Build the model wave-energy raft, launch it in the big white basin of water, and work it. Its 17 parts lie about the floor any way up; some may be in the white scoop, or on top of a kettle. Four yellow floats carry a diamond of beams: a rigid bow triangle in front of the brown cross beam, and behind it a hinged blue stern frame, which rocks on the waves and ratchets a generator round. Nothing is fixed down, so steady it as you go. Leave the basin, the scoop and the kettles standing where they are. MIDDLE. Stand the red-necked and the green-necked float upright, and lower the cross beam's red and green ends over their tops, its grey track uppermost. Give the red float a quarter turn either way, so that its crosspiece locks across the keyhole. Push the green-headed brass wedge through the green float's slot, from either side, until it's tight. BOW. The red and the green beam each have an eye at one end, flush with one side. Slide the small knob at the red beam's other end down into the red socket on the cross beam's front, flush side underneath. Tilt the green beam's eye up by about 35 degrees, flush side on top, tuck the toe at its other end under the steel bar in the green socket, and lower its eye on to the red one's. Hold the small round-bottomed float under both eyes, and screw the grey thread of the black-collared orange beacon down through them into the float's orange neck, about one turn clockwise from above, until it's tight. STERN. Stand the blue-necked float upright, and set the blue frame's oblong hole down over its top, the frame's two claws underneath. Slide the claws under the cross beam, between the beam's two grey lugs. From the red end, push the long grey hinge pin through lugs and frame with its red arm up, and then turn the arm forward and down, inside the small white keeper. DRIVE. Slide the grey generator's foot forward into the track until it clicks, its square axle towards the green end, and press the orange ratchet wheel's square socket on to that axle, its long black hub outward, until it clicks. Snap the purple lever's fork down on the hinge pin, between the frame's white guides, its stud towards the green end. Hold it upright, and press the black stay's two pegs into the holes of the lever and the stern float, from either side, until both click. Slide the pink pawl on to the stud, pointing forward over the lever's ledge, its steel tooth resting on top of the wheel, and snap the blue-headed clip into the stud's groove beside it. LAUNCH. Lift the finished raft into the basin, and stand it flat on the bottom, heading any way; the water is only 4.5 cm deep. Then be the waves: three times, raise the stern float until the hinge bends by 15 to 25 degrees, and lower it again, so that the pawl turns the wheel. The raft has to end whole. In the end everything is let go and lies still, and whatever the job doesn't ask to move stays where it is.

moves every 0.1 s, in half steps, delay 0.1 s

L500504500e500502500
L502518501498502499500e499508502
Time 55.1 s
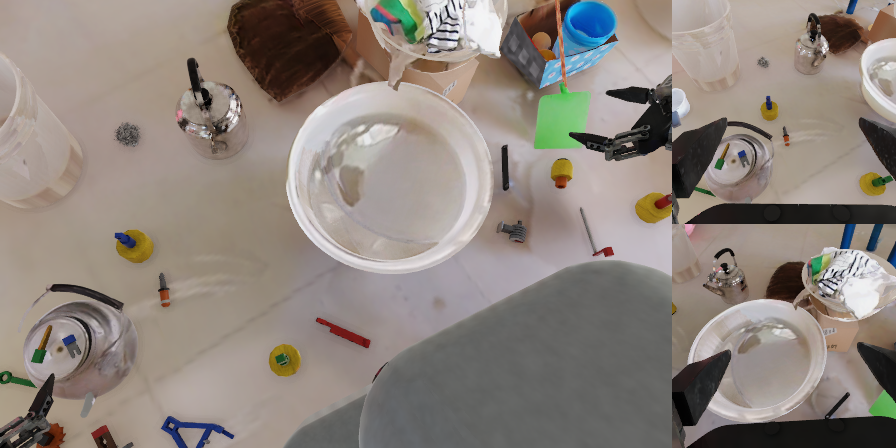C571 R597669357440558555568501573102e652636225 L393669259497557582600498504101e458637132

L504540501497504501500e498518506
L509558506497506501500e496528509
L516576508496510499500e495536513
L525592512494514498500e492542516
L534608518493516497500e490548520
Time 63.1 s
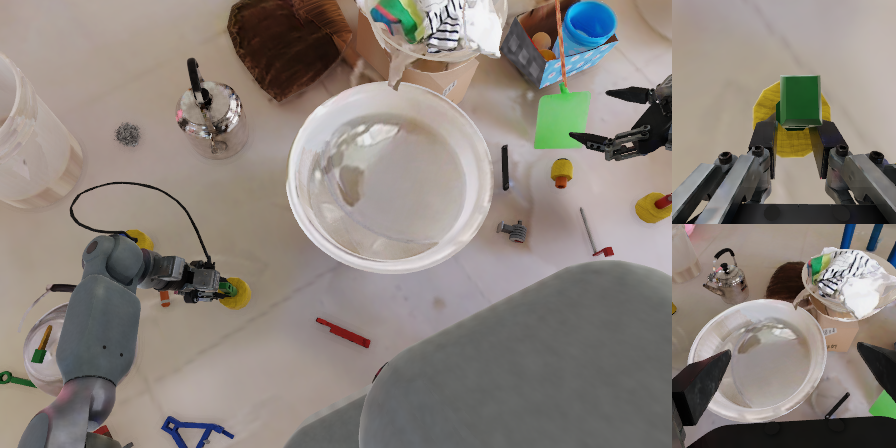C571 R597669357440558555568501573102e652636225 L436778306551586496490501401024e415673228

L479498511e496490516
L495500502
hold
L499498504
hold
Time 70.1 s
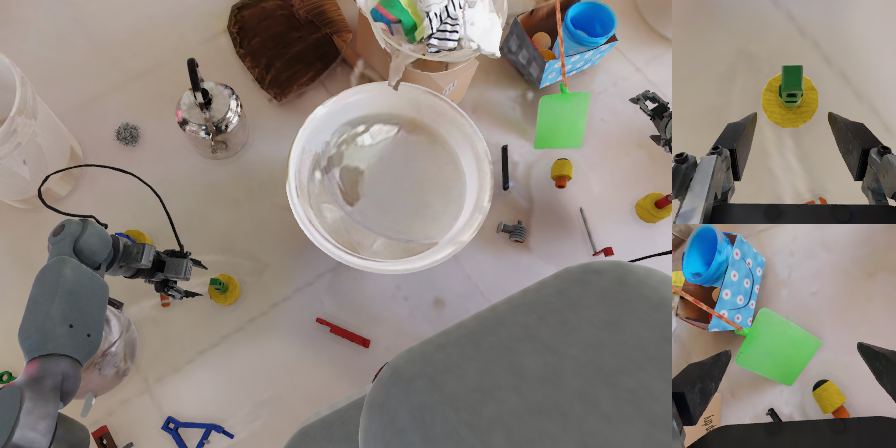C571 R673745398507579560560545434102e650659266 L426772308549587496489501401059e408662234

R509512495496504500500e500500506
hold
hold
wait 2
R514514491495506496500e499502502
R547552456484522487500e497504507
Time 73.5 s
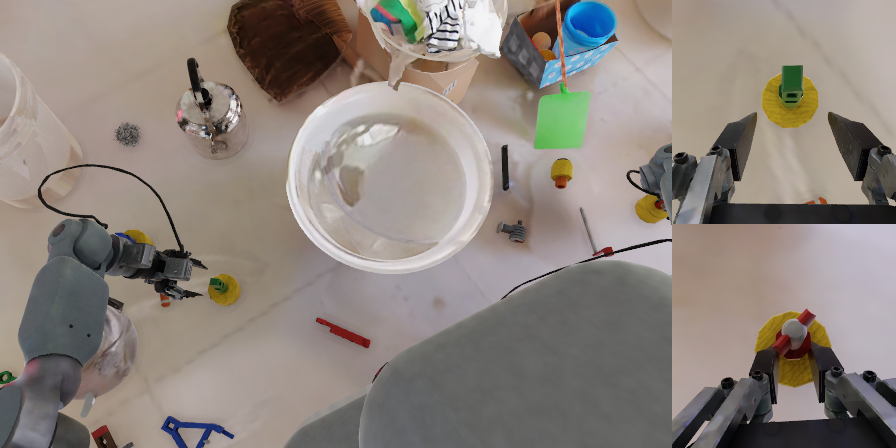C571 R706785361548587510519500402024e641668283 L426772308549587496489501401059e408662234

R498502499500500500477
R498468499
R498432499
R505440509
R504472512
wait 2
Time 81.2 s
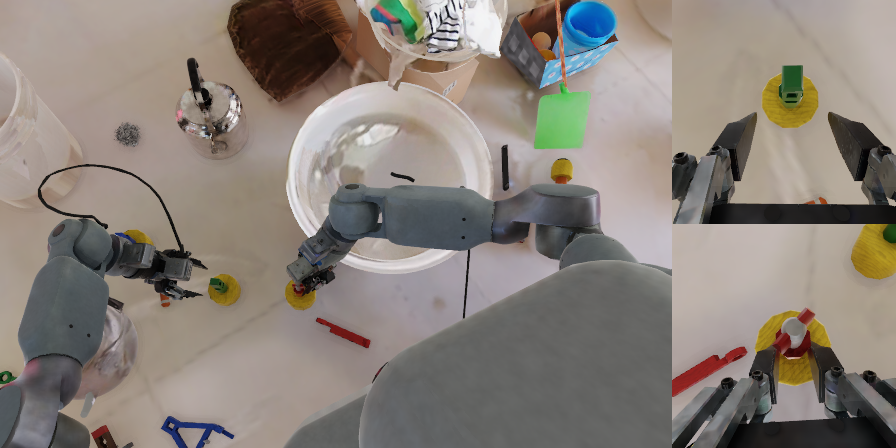C571 R478777303462586466435501576024e592683313 L426772309549587496489501401059e408662234

R500502506
hold
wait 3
R499510502
R501516503
R503520499
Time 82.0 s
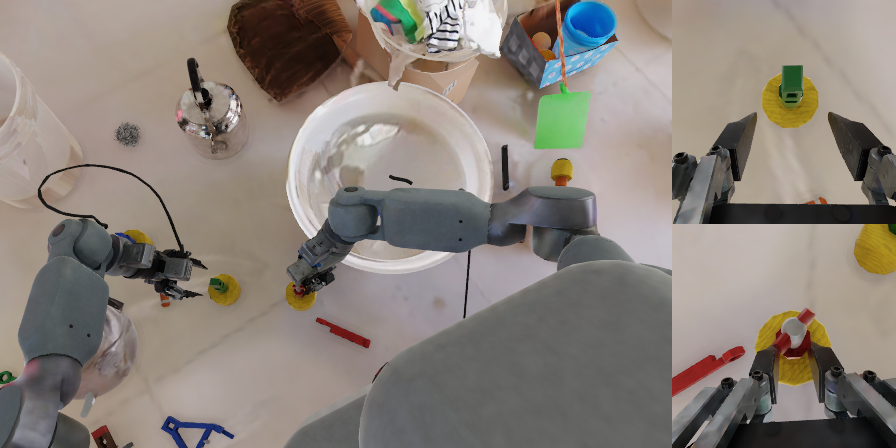C571 R477780304462586467436501576024e591684312 L426772309549587496489501401059e408662234

R503514497
R501510496
R501510496
R501512496
R503514497
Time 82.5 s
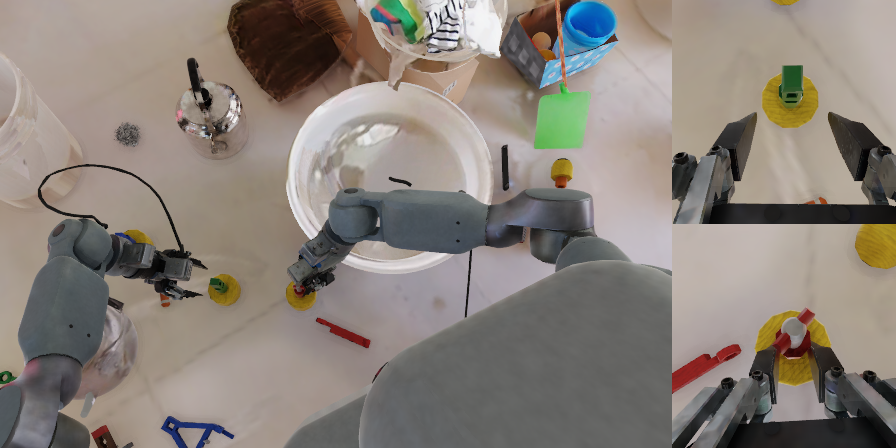C571 R477783304462586467436501577024e590685312 L426772309549587496489501401059e408662234

R503514497
R503512497
R501506496
R501502496
R501504496
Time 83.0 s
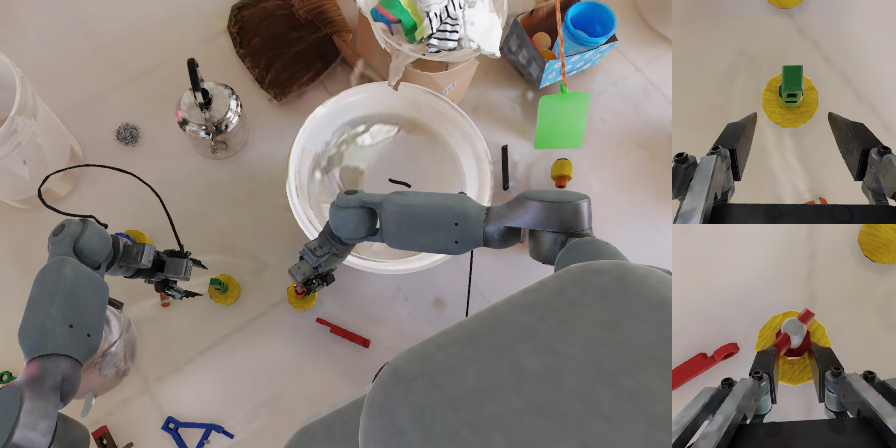C571 R477784304462586467436501576024e590685311 L426772309549587496489501401059e408662234

R501504496
R501502496
R503502497
R503502497
R503502497
R503502497
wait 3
R503502499501500498516
R502502501501500498516
R502502501500500500514
R496496505502500501505
R496496505
R496496505
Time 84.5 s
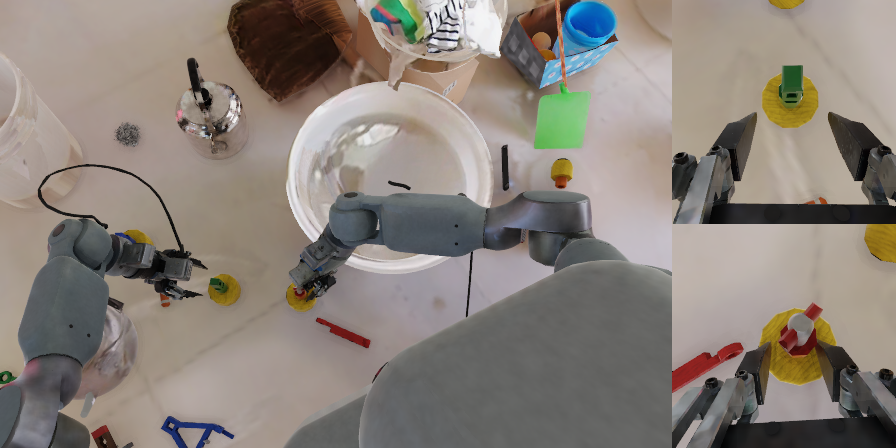C571 R478785303463587467435502576038e590685311 L426772309549587496489501401059e408662234

R496498505
R513464516
R528430528
R527428530499500502521
R516442519499500502521
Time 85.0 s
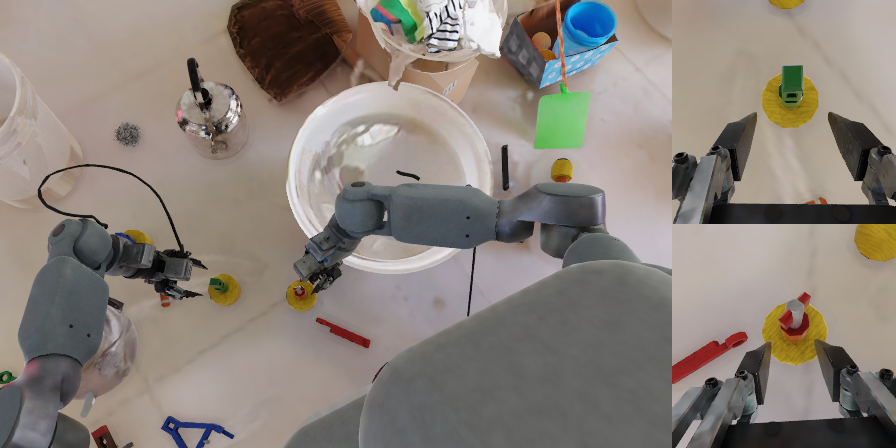C571 R482777307463587467436502576041e594682313 L426772309549587496489501401059e408662234

R510472508500500500515
R503490503502500501505
hold
hold
hold
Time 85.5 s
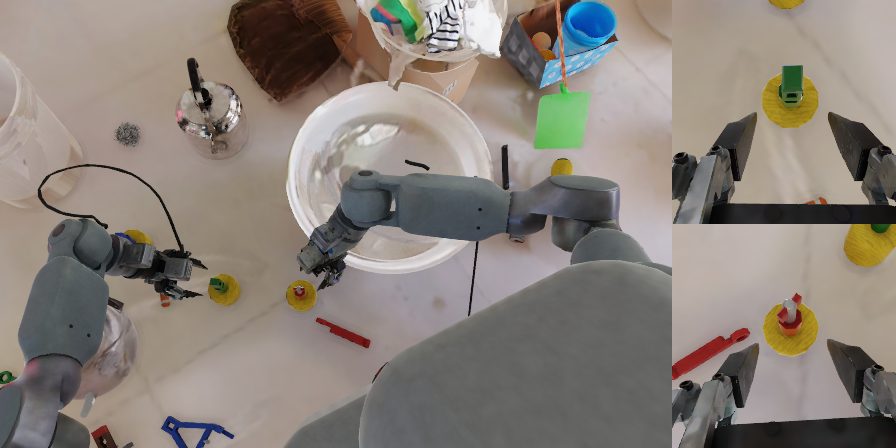C571 R483771309462587467436501576059e598680315 L426772309549587496489501401059e408661235

hold
L498498499e499498502
L497494501499504502500e496490505
L496486500496506505500e491482512
L493478502495508507500e489472517
L488472497494510509500e484462519
L480468490491512512500e480452522
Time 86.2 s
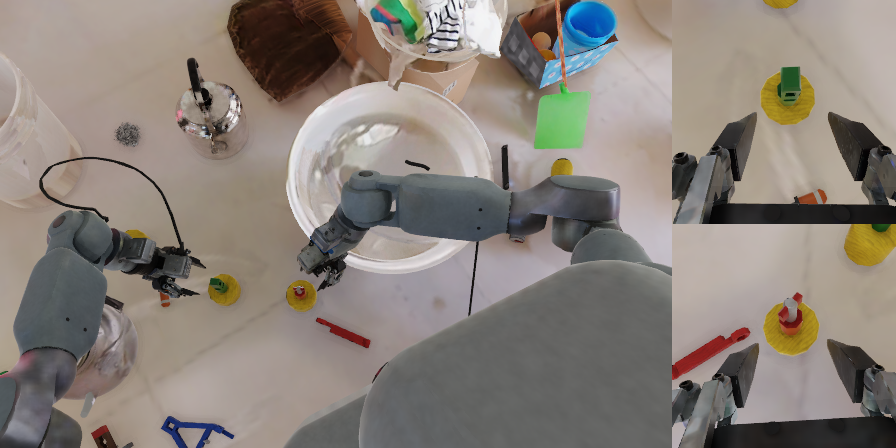C571 R483772309462587467436501577059e598680315 L425768308545589491484498401059e406656237

L474464483488514515500e482444525
L468460479487514516500e480436524
L459456469485512518500e479430522
L448454456482508519500e480424518
L441452447482506519500e482420514
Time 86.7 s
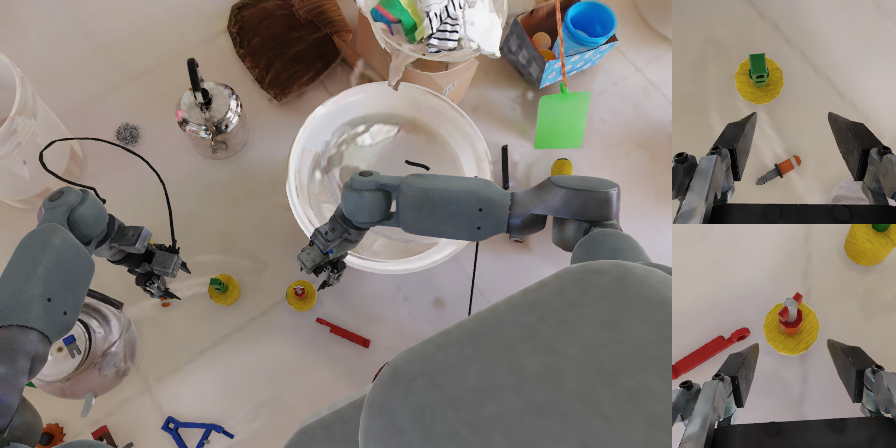C571 R483772309462587467436501577059e598680315 L416758301532592475476483404059e401640242

L433448435479504520500e484418509
L428444427477502521500e487416506
L425442421477500521500e489416502
L424440414477496519500e491418494
L428440410477492519500e494422489
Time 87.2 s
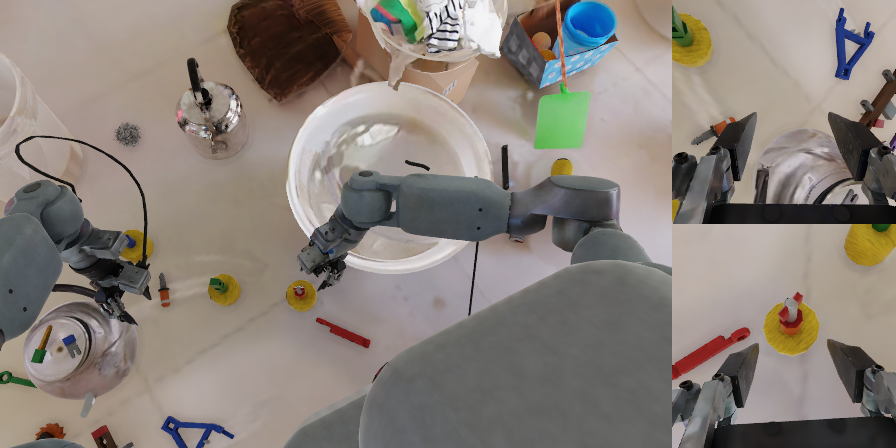C571 R483772309462587467436501577059e598680315 L401746285518590460479463409059e398622244

L431440407478490517500e495426485
L441440408481488516500e498430484
L446444412482488514500e498438482
L459448419482488512500e500446483
L468456429486488509500e502456484
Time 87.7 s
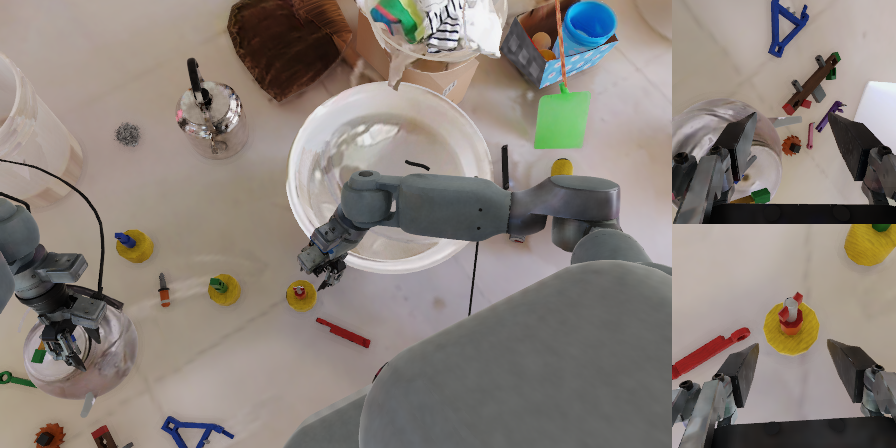C571 R483772309462587467436501577059e598680315 L385730261511583445495445417059e397605240

L476464441490490509500e502462484
L481472456493492506500e501472487
L491484475495494502500e500484494
L495494490e501496498
hold
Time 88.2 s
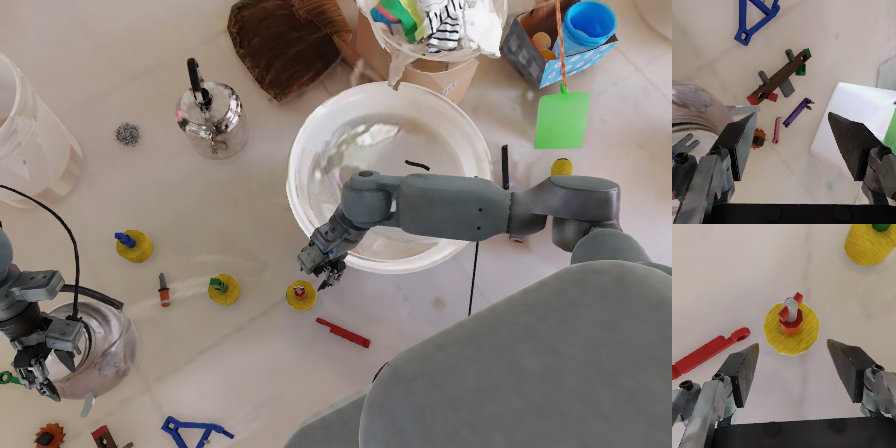C571 R483772309462587467436501577059e598680315 L381724251511580440503440420059e397599238

hold
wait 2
L497510490501502503500e500500496
L494536461499508508500e497502490
L493568420497514512500e494506483
L501592387499522513500e492510477
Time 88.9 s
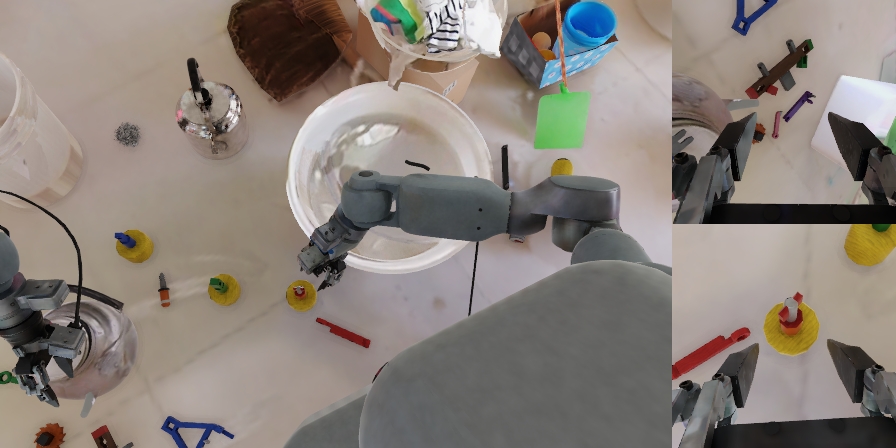C571 R483772309462587467436501577059e598680315 L379731245503581441502441419059e397599236

L513602368503530510500e491512473
L537600366506534502500e491512473
L559590377509534495500e491514473
L574572398511532489500e492512476
L577552425511526487500e495508481
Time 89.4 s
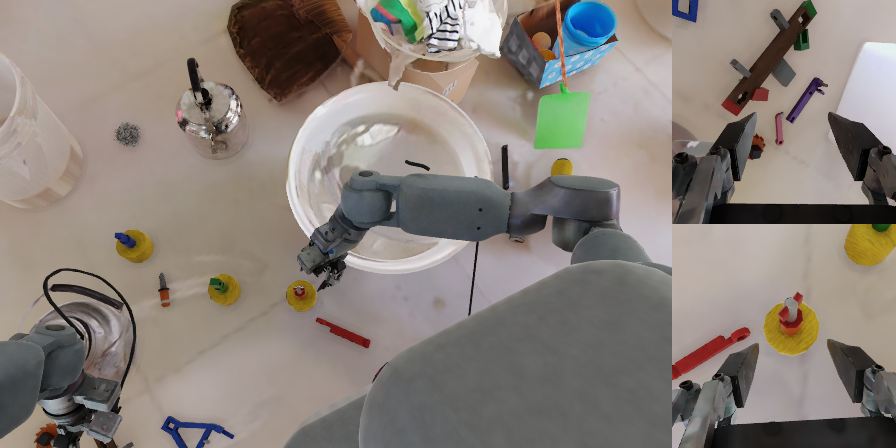C571 R483772309462587467436501577059e598680315 L383754220484585449483447417059e395602231

L559528452506516490500e496504488
L530510477502506494500e498502495
L509502495
hold
hold
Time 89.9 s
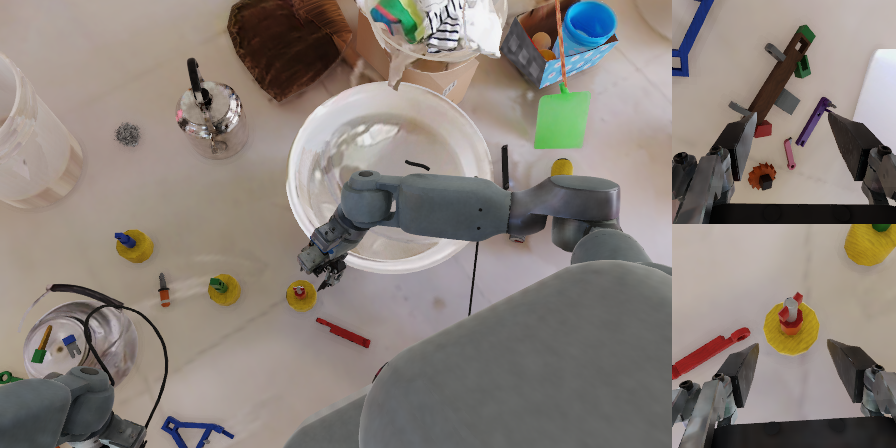C571 R483772309462587467436501577059e598680315 L392759212484588455473452417059e394603228

hold
L498506506503502499500e500504500
L489524522509510495500e498512499
L478546539513520488500e496524499
L472562549517528483500e495536496
L471570551519532479500e494544493
